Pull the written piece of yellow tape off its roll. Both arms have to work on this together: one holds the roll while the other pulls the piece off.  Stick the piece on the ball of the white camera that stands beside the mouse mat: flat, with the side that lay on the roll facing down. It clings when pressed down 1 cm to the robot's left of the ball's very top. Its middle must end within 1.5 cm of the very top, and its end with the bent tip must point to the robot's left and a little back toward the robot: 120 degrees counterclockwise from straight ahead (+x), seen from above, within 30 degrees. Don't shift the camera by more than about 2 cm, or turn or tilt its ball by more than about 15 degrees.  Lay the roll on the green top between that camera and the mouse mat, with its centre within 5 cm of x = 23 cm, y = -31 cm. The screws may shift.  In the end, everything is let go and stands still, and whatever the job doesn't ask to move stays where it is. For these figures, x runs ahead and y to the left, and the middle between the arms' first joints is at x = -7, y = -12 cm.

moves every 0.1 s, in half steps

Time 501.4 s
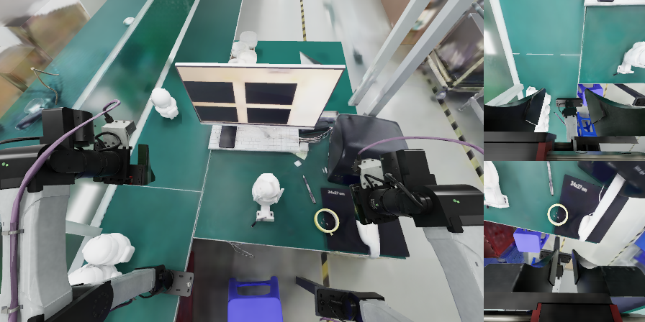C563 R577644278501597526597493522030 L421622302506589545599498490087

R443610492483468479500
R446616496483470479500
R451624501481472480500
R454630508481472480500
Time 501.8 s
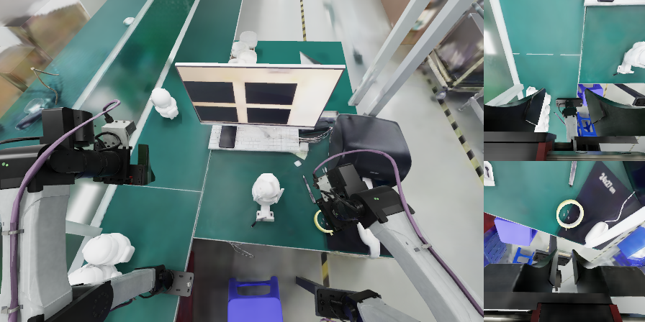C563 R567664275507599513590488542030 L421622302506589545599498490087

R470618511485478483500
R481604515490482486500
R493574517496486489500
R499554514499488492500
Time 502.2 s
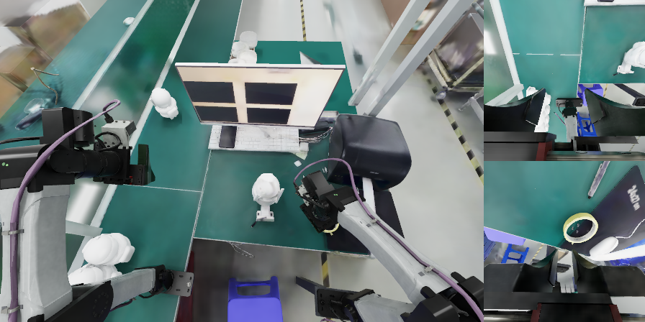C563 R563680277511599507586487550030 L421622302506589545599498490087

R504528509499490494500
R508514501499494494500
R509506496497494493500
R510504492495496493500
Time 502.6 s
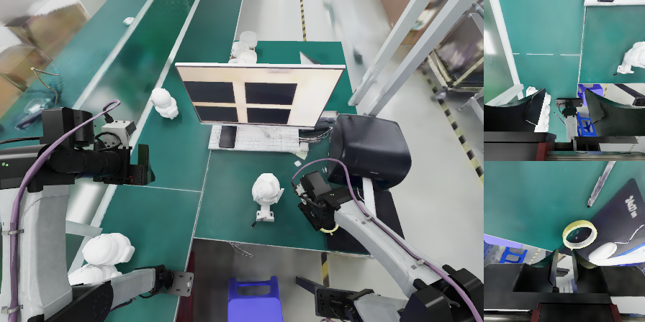C563 R562683279510599510585486551030 L421622302506589545599498490087

R510504488495496493500
R510504488493496493500
R508504487493496495500
R506502489495496495500
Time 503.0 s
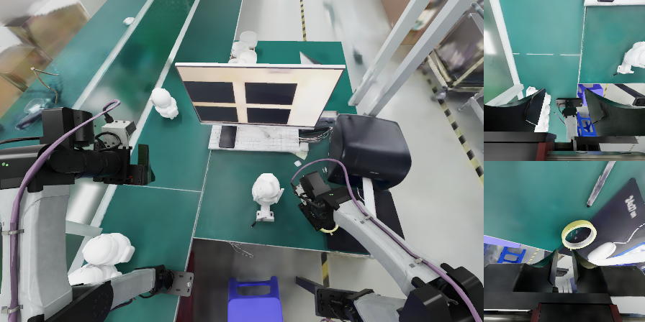C563 R563683279512599509584485552030 L421622302506589545599498490087

R506500489
R504498491
R504498491
R503498492
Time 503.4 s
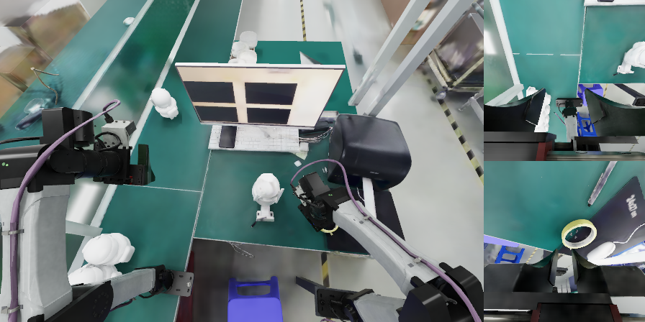C563 R563683278513599508583484553030 L421622302506589545599498490087

R501498494
R501498496
hold
hold
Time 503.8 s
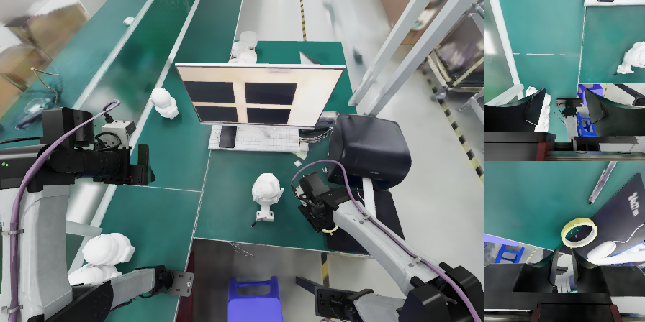C563 R563683278514599507583485553030 L421622302506589545599498490087

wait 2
R502506500
R502512498
R504526499
R503536505
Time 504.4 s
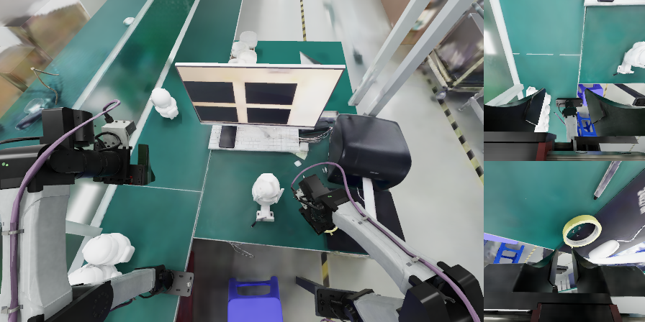C563 R564685275515599505583485554030 L421622302506589545599498490087

R499536514506502503500
R496536522508502503500
R493532525509500506500
R494530523509500506500
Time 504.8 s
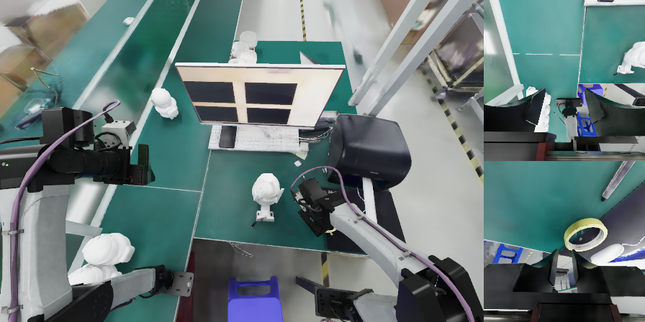C563 R565690274515599504583485554030 L421622302506589545599498490087

R494528523509500504500
R494524523508502503500
R494524521508502503500
R495524519508502503500
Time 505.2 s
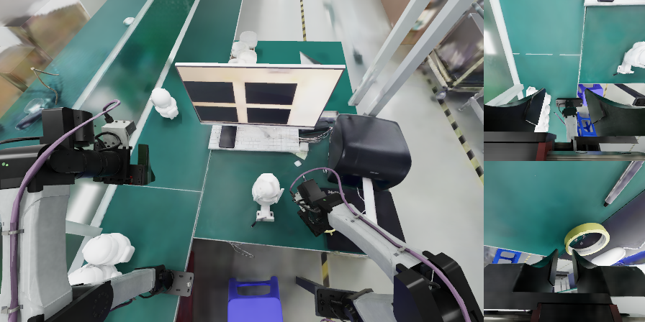C563 R564692275515599505583485554030 L421622302506589545599498490087

R495520517508502503500
R495516517506502503500
R495512517506502503500
R495510519506502503500
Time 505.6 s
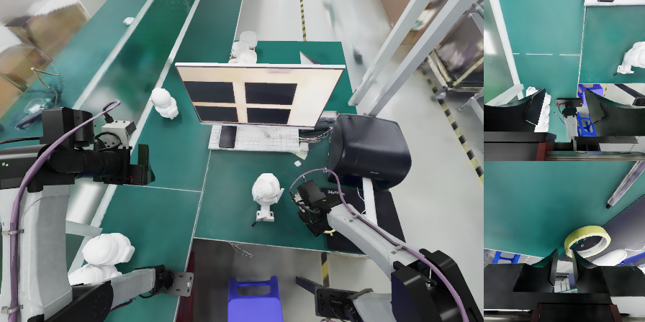C563 R565694275515599505583485554030 L421622302506589545599498490087

R495508517506502503500
R497508518508502503500
R495506515506502503500
R498504512
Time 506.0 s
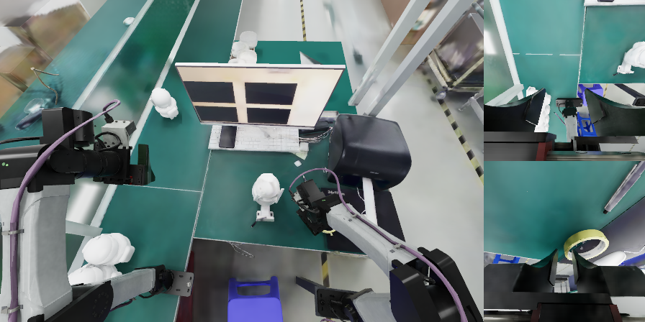C563 R564695276514599507583485554030 L421622302506589545599498490087

R499502506
hold
hold
hold
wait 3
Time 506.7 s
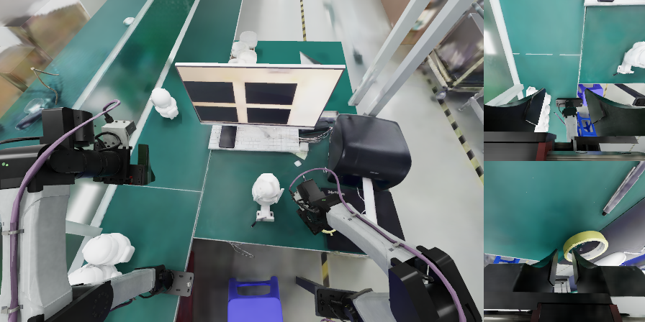C563 R564695277514599507583485553030 L421622302506589545599498490087

R498500502502500502470 L516498499499498496460
R500500502502500502470 L531496497498498489460
R500502502500500502485 L560492496493494481472
R500504500500500502492 L586490495491492472495
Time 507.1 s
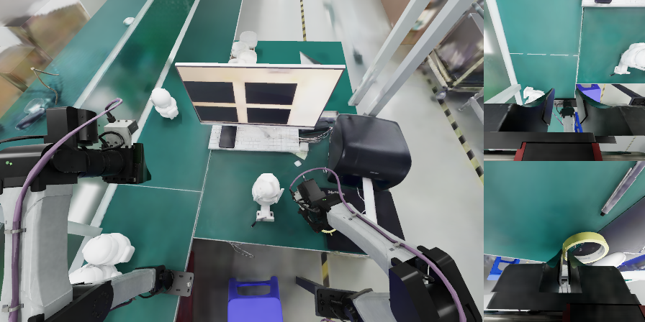C563 R564695277514599508583484553008 L424622303508589545599495491045

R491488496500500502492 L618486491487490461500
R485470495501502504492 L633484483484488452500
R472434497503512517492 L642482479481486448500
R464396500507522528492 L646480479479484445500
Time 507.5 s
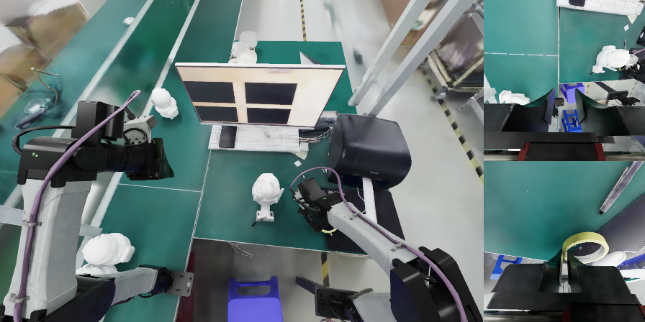C563 R563692278512599508585486551008 L443621302523588541597477494044

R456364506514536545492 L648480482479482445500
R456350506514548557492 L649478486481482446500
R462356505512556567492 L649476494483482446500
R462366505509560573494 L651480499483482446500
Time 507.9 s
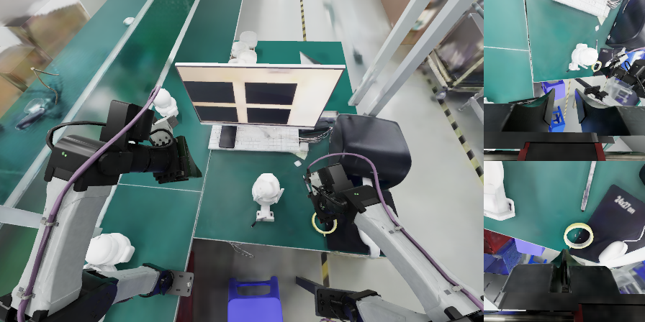C563 R559672283489597520596505528000 L464618300540584537590456501044

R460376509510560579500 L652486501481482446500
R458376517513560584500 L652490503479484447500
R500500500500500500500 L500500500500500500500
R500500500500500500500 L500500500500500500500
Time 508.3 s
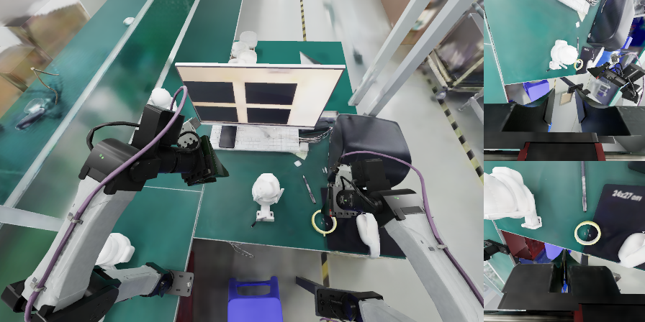C563 R559662285473592528596527505000 L479618300551579535582444508044

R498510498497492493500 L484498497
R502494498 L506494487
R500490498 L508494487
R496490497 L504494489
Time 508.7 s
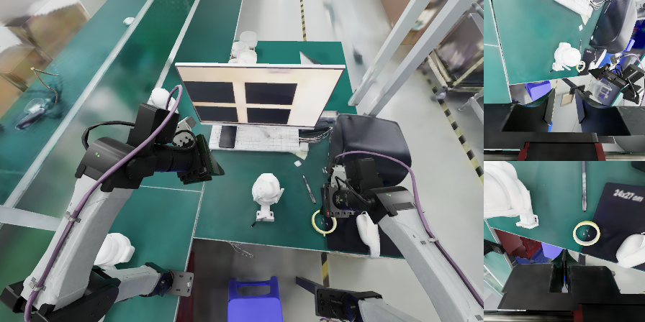C563 R559664285474593527597525506000 L477619301549580535583445508044

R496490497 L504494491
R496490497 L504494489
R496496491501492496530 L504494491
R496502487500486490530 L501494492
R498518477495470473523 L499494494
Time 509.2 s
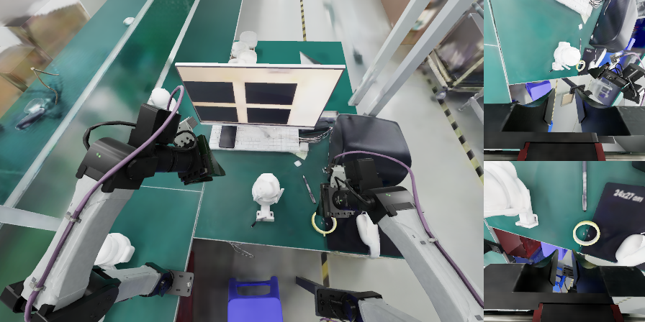C563 R559664285475593526597523509029 L478619301550580535583445507044

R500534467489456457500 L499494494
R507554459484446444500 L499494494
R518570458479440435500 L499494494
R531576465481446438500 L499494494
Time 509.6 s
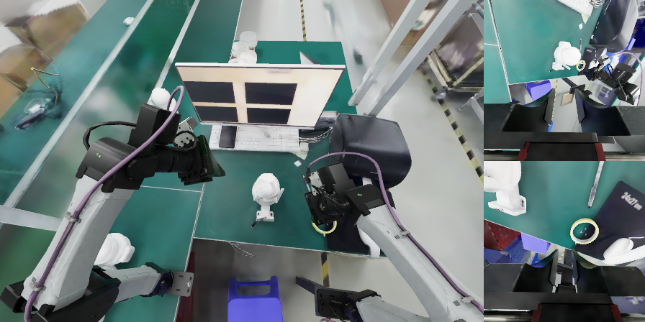C563 R556670280491598516594503534029 L478619300550580534583445508044

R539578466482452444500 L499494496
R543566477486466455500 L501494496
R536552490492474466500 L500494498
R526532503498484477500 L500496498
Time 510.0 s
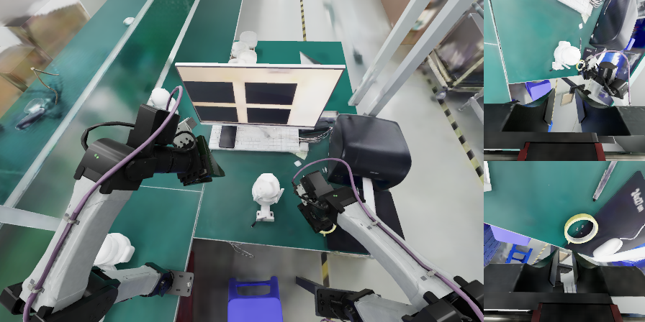C563 R560679276507599508587490549029 L478618300550580535583445508044

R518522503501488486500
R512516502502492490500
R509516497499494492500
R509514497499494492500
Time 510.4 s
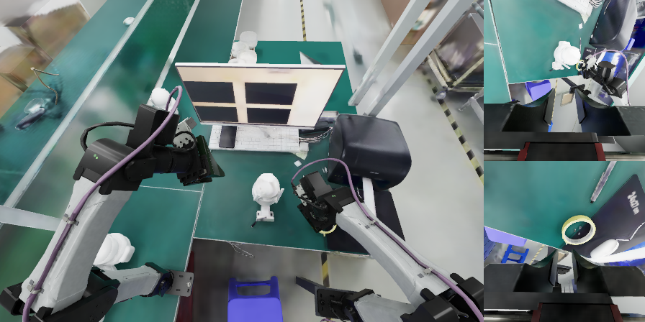C563 R561680277509599509585488551029 L478618300550580535583445508044

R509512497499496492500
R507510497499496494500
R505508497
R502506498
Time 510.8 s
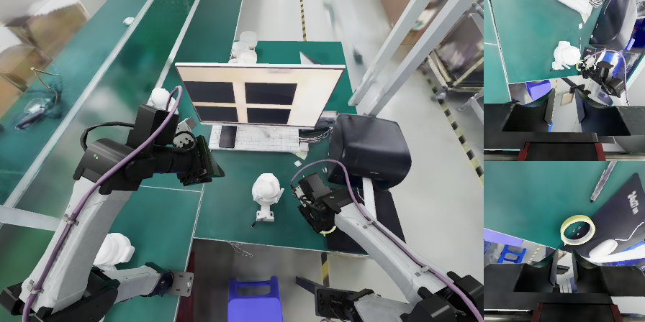C563 R562681277512599509584485552029 L478618300550580535583445508044

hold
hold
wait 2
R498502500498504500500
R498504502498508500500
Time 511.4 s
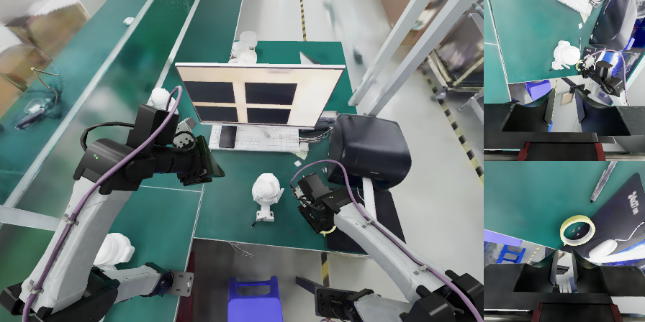C563 R562682277512599508584485553029 L478618300550579535583445507044

R497508506498518500500
R496508509500528500500
R493512515502538500500
R492514521504544501500
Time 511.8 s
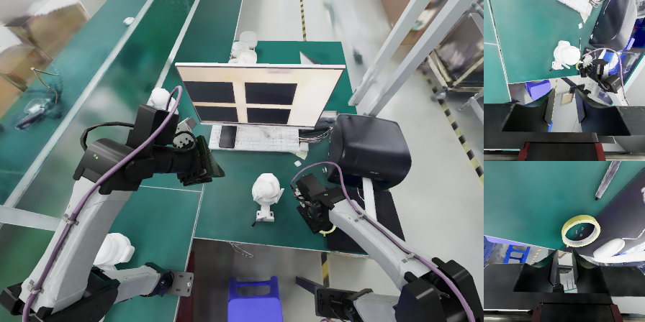C563 R561685275515599503588486546029 L478618300550579535583445507044

R491520527506544501500
R491524529508540501500
R493518527508532501500
R493516525510524502500
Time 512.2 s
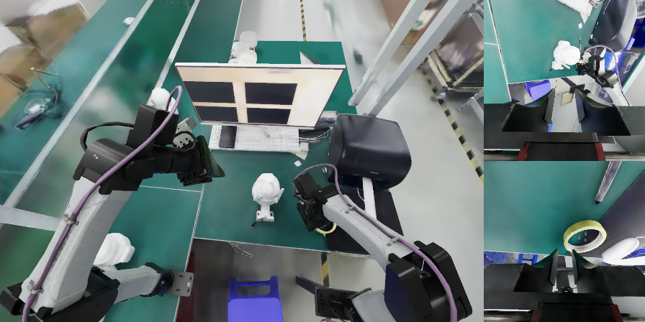C563 R560690277516599500593485533029 L478618300550579535583445507044

R496514522510518502500
R498514520508516501500
R502516513504514501500
R505518507502512500500
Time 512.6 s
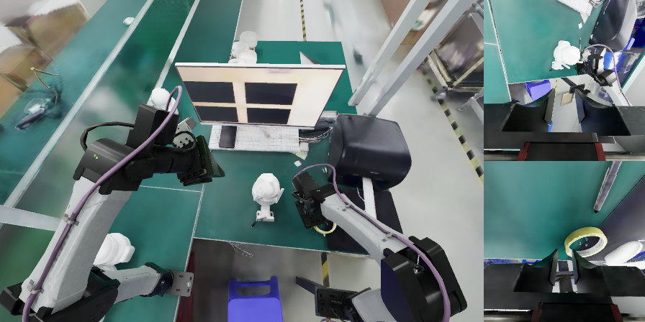C563 R559693279515599503594485529029 L478618300550579535583445507044

R506518503502510500500
R506518503502510500500
R506514503500510500500
R506510503500508500500
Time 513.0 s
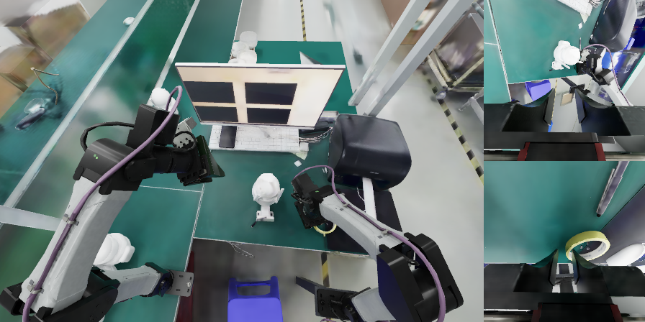C563 R559695279515599503595484528029 L478618300550579535583445507044

R506504503500508500500
R506502501502508500500
R506502501500508500500
R506500499500508500500
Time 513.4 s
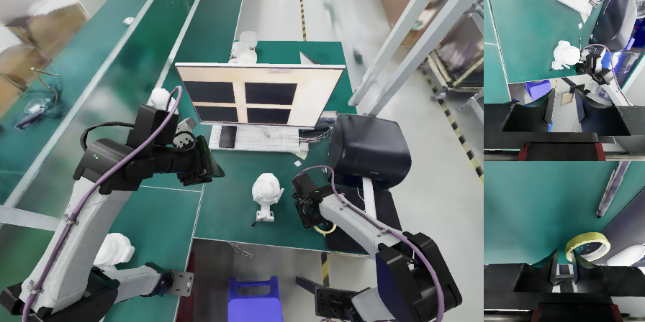C563 R560695279515599503595485527029 L478618300550579535583445507044

R506500501500508500500
hold
hold
hold
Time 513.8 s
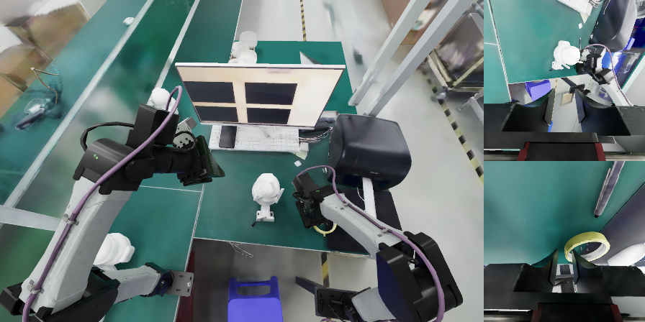C563 R560695279515599503595485526029 L478618300550579535583445507044

R502500500500502500470 L506498501
R502500500500502500470 L512498500499500496500
R502502500500502500485 L522498502497498493500
R500504500500500500492 L530498501496496491500
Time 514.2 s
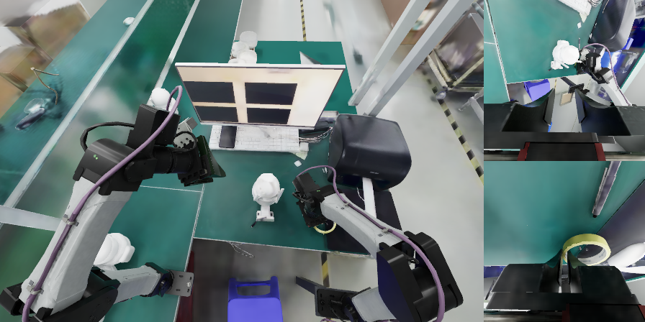C563 R560696279516599503596484525009 L479618299551579534582444508044

R498504500500500500492 L542498503496496487500
R498502498500500500492 L552498507495496483500
R492488497500500502492 L563500511494494479500
R487472496501502504492 L571506513492492478500
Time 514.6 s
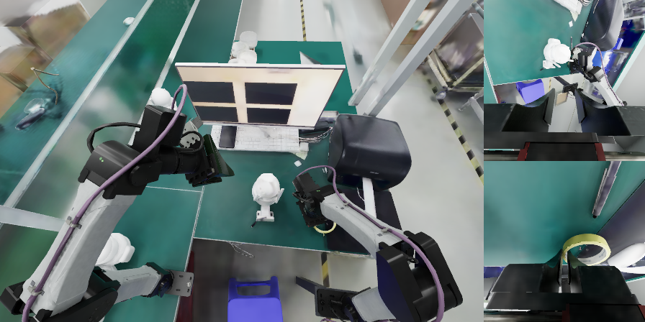C563 R560696279516599503596484524009 L486615299557575535577437509044

R476436496506510513492 L579512514490492478500
R466402498510518522492 L583516515488492476500
R458362509517530540492 L586518519486490475500
R452340516525538553492 L588522522486490475500
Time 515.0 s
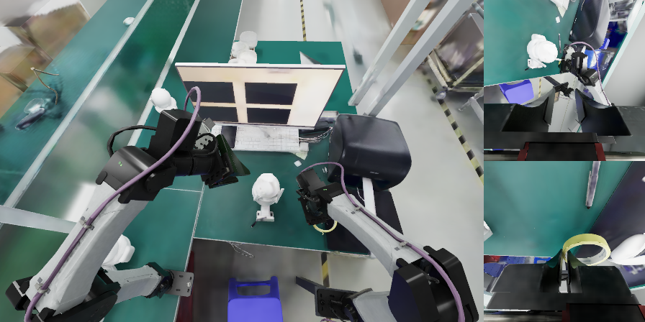C563 R557685281507599508599492514009 L497613298565568534569428513044

R460342517525546563492 L591524524486490477500
R463352512524548569492 L594530529486490477500
R462360518525550574492 L596536531485490479500
R461362525529550578492 L596538531485490479500
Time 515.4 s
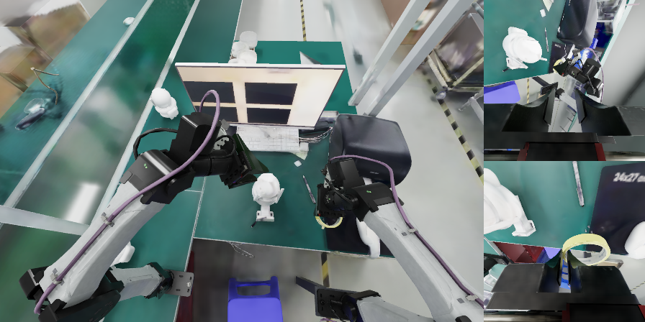C563 R556666285483596524597520486009 L509613299572561533559421518044

R461362538534550581492 L596538533487492479500
R463360548540552584492 L596538533487490481500
R467362561546554585492 L593544535489490484500
R470368568549554588492 L591548537491490484500
